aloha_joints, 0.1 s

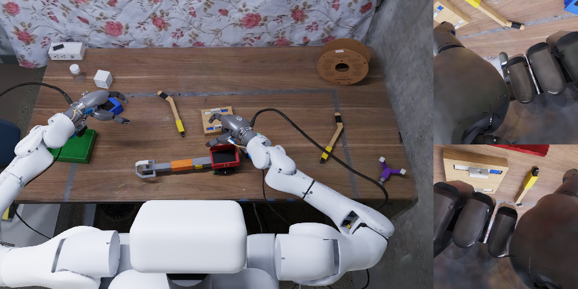R joints -38 -54 -47 -127 -11 -33 9, 515 -17 125, 5 53 -85, -99 12 2, 81, tips -65 -117 236, -66 -215 236, -23 -145 131, -4 -146 130, 13 -153 123. L joints 65 79 4 -108 -12 0 -10, 548 286 206, 4 -54 -84, 97 21 -9, 72, tips -69 133 220, -72 219 218, -29 158 121, -10 158 117, 5 162 110. Camera -166 -42 1252, 50 1 -87, 1 -100 0
[1.135, 1.379, 0.062, -1.886, -0.204, -0.001, -0.168, 0.77, -0.069, 0.133, 0.220, -0.072, 0.219, 0.218, -0.029, 0.158, 0.121, -0.010, 0.158, 0.117, 0.005, 0.162, 0.110, -0.666, -0.943, -0.824, -2.220, -0.190, -0.581, 0.152, 0.86, -0.065, -0.117, 0.236, -0.066, -0.215, 0.236, -0.023, -0.145, 0.131, -0.004, -0.146, 0.130, 0.013, -0.153, 0.123]

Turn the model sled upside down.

[1.264, 1.448, -0.098, -1.935, -0.115, 0.011, -0.228, 0.74, -0.069, 0.134, 0.220, -0.071, 0.217, 0.218, -0.029, 0.158, 0.121, -0.010, 0.158, 0.117, 0.005, 0.162, 0.110, -0.543, -0.904, -0.993, -2.290, -0.379, -0.726, 0.300, 0.77, -0.064, -0.120, 0.236, -0.064, -0.212, 0.236, -0.023, -0.145, 0.131, -0.004, -0.146, 0.130, 0.013, -0.153, 0.123]
